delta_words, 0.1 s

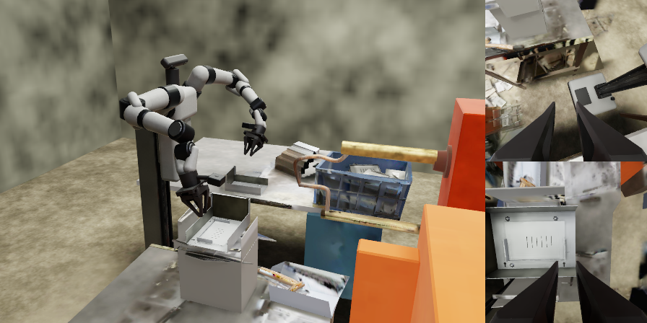R -126 594 1176, 31 94 -13, -37 -1 -93, 24. L 26 614 1791, -40 73 -56, -81 0 58, 29. Camera 938, 0 34 94, 100 0 0

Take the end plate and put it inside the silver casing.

R up 7 away 1 ccw 1 open 1 L right 0 open 1
